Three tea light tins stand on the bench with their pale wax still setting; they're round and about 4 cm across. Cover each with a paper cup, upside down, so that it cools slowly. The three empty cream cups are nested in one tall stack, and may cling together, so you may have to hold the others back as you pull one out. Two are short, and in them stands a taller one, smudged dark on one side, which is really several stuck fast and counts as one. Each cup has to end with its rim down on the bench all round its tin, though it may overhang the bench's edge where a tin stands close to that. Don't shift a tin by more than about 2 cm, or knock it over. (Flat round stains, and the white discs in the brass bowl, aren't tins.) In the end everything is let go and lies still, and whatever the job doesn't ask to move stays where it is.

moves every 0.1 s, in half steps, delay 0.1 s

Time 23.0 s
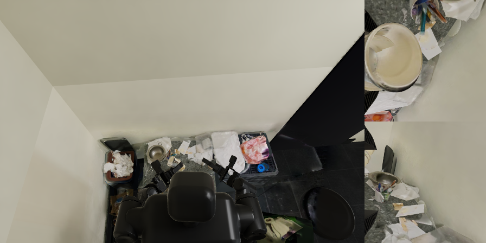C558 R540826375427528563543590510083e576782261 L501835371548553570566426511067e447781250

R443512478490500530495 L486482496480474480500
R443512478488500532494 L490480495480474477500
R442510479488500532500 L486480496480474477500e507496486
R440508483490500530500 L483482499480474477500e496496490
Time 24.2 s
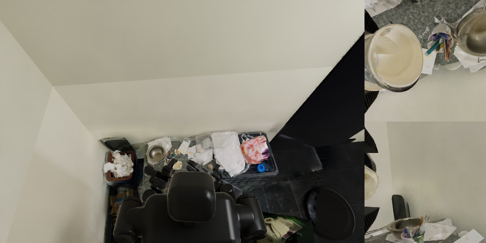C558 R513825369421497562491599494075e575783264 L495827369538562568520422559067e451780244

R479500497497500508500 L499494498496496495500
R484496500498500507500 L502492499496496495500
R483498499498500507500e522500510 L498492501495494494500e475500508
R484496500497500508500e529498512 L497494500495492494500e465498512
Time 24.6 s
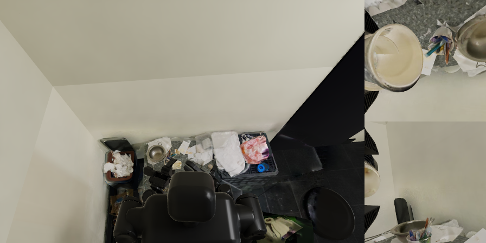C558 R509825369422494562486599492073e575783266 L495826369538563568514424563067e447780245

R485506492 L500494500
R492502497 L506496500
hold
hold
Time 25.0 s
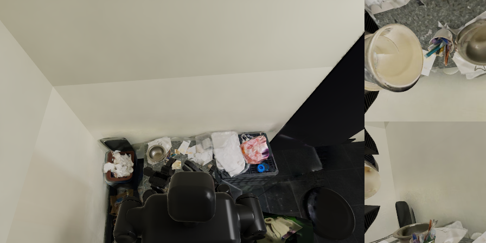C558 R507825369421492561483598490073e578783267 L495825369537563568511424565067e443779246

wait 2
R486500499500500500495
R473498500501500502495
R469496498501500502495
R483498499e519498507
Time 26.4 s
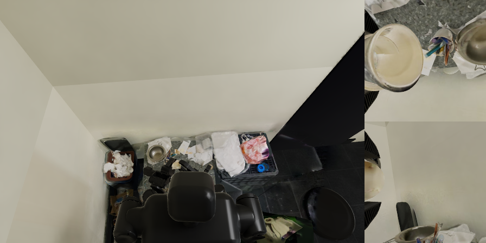C558 R499824369422492562483598491063e582782270 L495825369537563568511424565067e443780246

R500500500500500500487
R500500500500500500487
R499500498500500500487
R499498498500500500487
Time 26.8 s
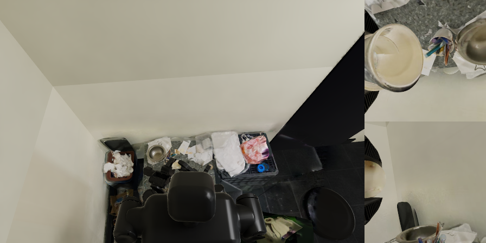C558 R499824369422492561483598491050e582782270 L495825369537563568511425565067e443780246

R499498498500500500487
R499500498500500500494
R500500500500500500494
R500500500500500500494
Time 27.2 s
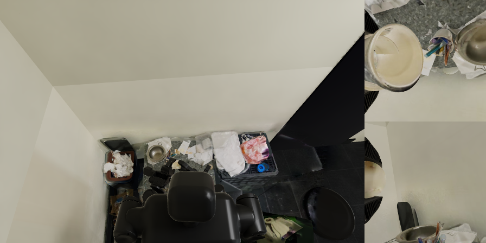C558 R499824369422492562483598491048e582782270 L495825369537564568511425565067e443780246

R500500500500500500504
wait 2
L502500499500500500518
L502500499500500500518
L500500500500500500515
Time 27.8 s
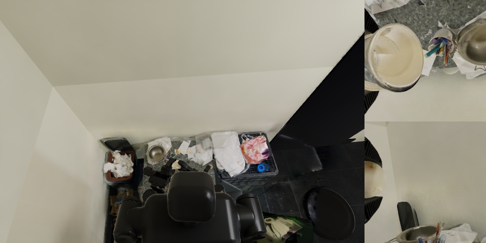C558 R498824369422492561483598491048e582782270 L495825369537564568511425565073e443780246

L499500498500500500507
hold
hold
hold
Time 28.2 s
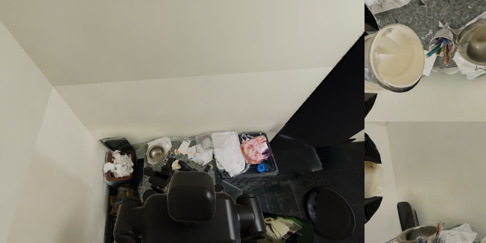C558 R498824369422492561483598491048e582782270 L495825368537564568511425565084e443779246

hold
L484498500
L469496501
L460494503e454490506
Re521496511 L460494503e451490505
Re521496511 L479496503500500500494
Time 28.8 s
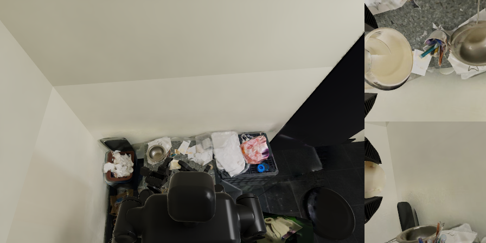C558 R499824369422492562483598490048e582782270 L489824368537564567511425565084e438778246

R495498497 L493498501500500500494
L500500500500500500487
L500500500500500500487
L500500500500500500487
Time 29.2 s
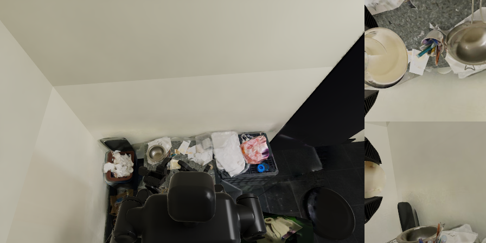C558 R498824369421492561483598491048e584782271 L487824369537564568511425565075e435778246

L500500500500500500487
L500500500500500500487
L500500500500500500494
L500500500500500500494
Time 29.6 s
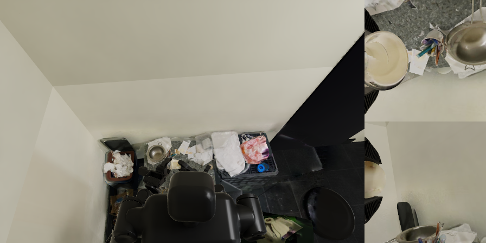C558 R499824369422492562483598491048e584782271 L487824369537564568511425565069e435778246

R526504499 L500500500500500500494
R552510502 L500500500500500500504
R572516503
R576518505
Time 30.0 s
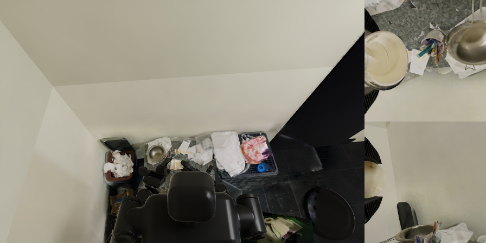C558 R505825369421492561482598491048e588781271 L487824369538564567511425565069e435778247

R568516504 Le484496506
R556518504503500482500 Le483496507
R549520502504498465500 L504498499
R545514500505498461500
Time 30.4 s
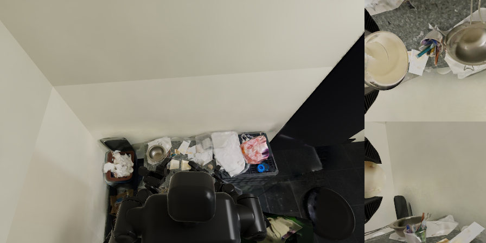C558 R517829369420499561491599491048e595779271 L487824369537564568511425565069e433777247

R540512500507498462500
R537514500505498461500
R540514500505498461500
R540512500504498462500
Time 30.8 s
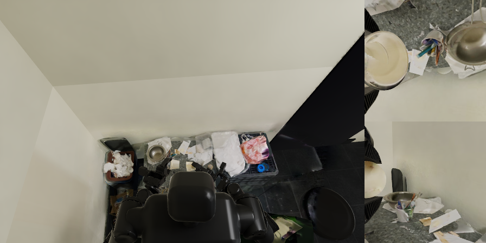C558 R525832369422520559521598495048e603776267 L487824369537564568511425565069e433777247

R540514500504498462500
R537512500507498462500
R537512500507498462500
R538514498505498461500
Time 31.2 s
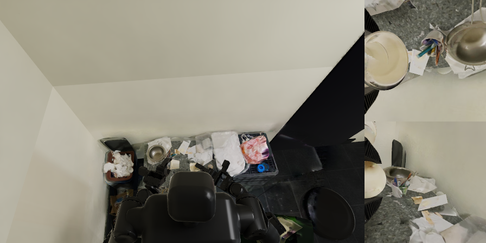C558 R532836368429539559547588498048e609772265 L487824369537564568511425565069e433777247

R540514500505498461500 Le488498505
R537512500504498462500 Le488498505
R537512500504498462500
R536514498505498461500
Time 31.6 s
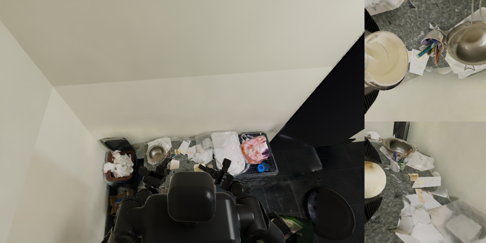C558 R541839368442556559571571502048e613770264 L487824369537564568511425565069e432777248

R534516497505498461500
R534514497504496462500
R536514498504496462500
R535512501505496463500e498502501
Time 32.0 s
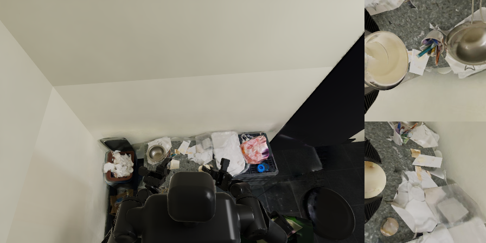C558 R548843368460569561588547505048e615768265 L487824369537564568511425565069e432777248

R533514498504496462500e494504500
R534512499504500465500
R524508500505498472500
R517508498504498478500
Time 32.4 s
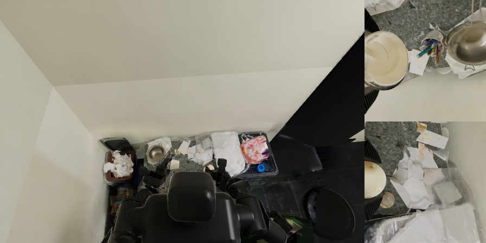C558 R556846368478575562597522508048e615768265 L487824369537564568511425565069e432777248

R511504501502498487500
R510504499501498489500
R514504501501500486500
R513506499501500486500
